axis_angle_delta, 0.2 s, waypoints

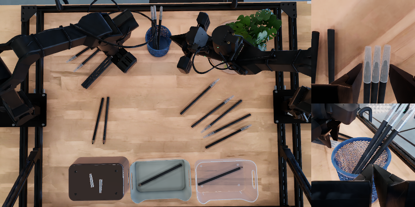R 225 -45 106, 38 85 -37, 91 -41 0, 0. L 198 161 30, 0 0 -100, -69 -72 0, 29. Camera -19 12 859, 4 1 -100, -2 -100 -1

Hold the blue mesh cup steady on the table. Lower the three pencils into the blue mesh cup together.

right position: -0.1 -0.1 -0.5; rotation: -0.62 0.76 -0.20 1.6
left position: 0.3 -1.6 5.9; rotation: -0.69 -0.70 0.18 11.1; gripper: 0.0
